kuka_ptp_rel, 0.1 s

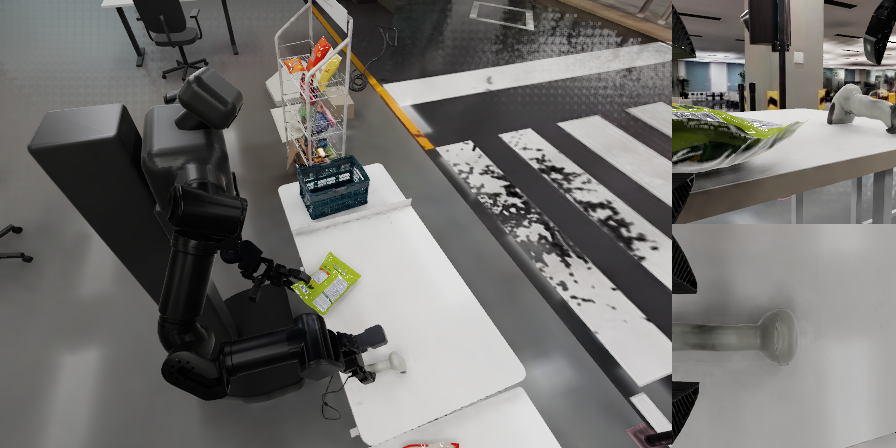R joints 28 -32 -25 -115 -39 64 1, 298 -476 124, 46 -5 -89, -9 -100 1, 64. L joints -3 6 -87 -53 -51 36 50, 217 -126 60, 80 -59 -11, -9 6 -99, 80. Camera 103 -732 1139, 22 61 -76, 94 -34 0

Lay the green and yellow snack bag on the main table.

R: PTP_REL {A1 -1.87, A2 -0.23, A3 1.94, A4 2.81, A5 0.96, A6 -1.50, A7 0.26}
R: GRIP(64.3)
L: PTP_REL {A1 0.64, A2 1.88, A3 -0.01, A4 -2.16, A5 -0.31, A6 0.37, A7 0.14}
L: GRIP(80.5)
